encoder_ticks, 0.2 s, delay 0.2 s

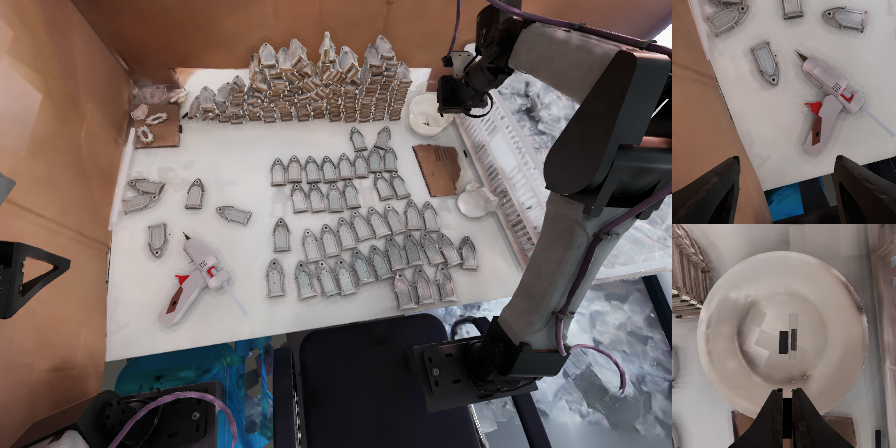R joints -10 131 110 -44 -4 -5, 540 -361 93, 43 -1 -90, -6 -100 -2, 4. L joints 16 57 66 -77 12 28, 197 300 243, 40 -10 -91, -25 -97 0, 50. Camera 72 -1 548, 40 -12 -91, -15 -99 6
1936,3541,3298,1550,2007,1989,4,2225,2691,2795,1167,2184,2363,50

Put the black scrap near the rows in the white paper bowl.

1930,3592,3383,1512,2020,1989,0,2225,2691,2795,1167,2184,2363,50
